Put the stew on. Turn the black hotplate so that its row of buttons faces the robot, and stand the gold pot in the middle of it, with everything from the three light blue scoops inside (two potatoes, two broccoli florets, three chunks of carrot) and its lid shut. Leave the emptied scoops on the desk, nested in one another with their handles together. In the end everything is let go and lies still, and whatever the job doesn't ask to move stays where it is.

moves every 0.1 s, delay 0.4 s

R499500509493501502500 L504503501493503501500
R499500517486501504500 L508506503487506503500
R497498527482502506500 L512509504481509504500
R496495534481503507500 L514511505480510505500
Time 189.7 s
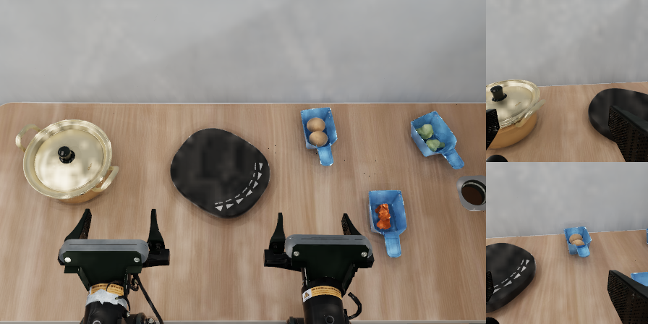C564 R527710330499532595600506499100 L449710330498521598600505501100

R493498539480504507500 L515514506479511505500
R490502542480505507500 L515516506479511505500
R493501529487504503500 L511510504486507503500
R492505528488504502500 L511510503487507503500
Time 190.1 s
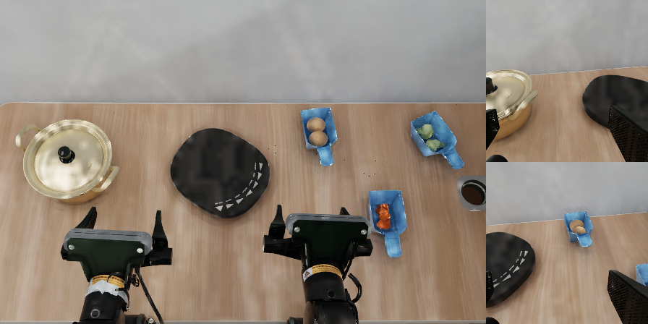C564 R527711335498549587599510497100 L451712331503535594600507494100

R489509531485505502500 L512512503485507503500
R489508529486504502500 L511511503486506503500
R487509530487505502500 L511511504486506503500
R484513531486506501500 L512512504486506503500
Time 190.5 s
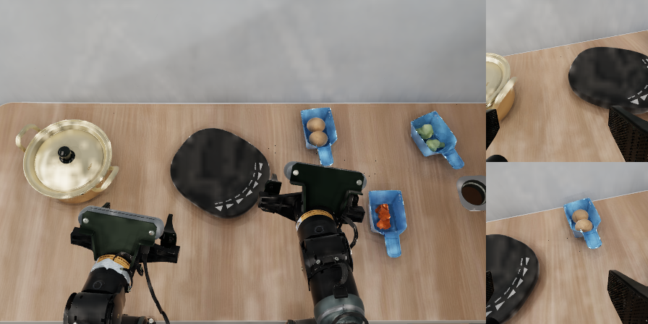C564 R524712347498565576598516489100 L455716332510554584598510482100

R483513531486507501500 L512512503486506503500
R481514531487508500500 L512512503486506503500
R480516531487508499500 L512512503486506503500
R478518531487509498500 L513513503485507503500
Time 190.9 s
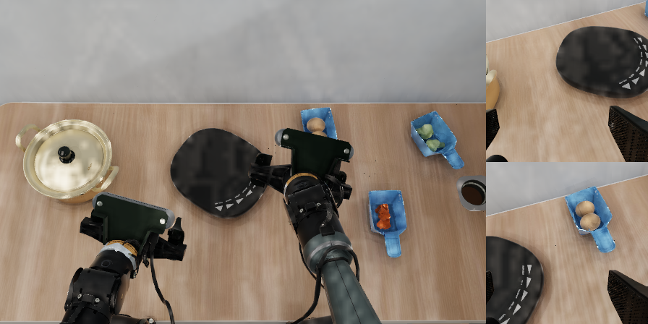C564 R521715357499577564597517481100 L459720333513567573596510473100

R486513521491506498500 L510509502490505502500
R485514519491506498500 L512509501490505502500
R482516521490508497500 L514511501488505502500
R477520526489509497500 L515513502486505503500
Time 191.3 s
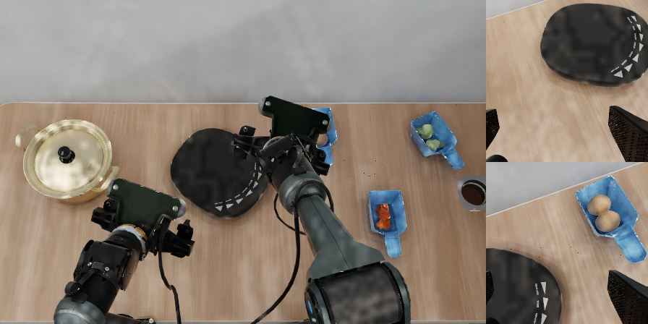C564 R514720368503585552594514470100 L462724334515578561593509466100

R483515518492507498500 L510509501489503502500
R485516516493507497500 L511509501490503502500
R484517515493507497500 L511511500489504502500
R483518515493508497500 L512510500489504502500
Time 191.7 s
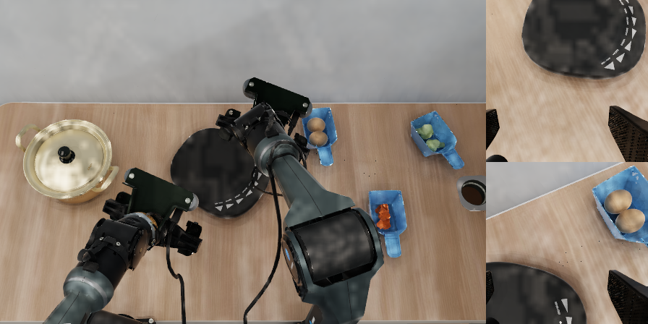C564 R508726376508590542592509462100 L466727335516585550590508458100

R486516513494506497500 L511509500490503502500
R489513510494505497500 L510508499492503501500
R494508506496504498500 L507505499494502501500
R497504501497502499500 L508506499494502501500
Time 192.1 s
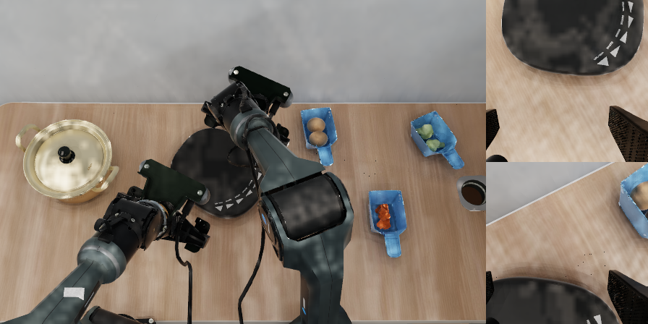C564 R501732383514593533588503453100 L469731336514592537588506453100

R499502499 L509507499493503501500
L509508499492503502500
L509507498492503502500
L509507498492503502500
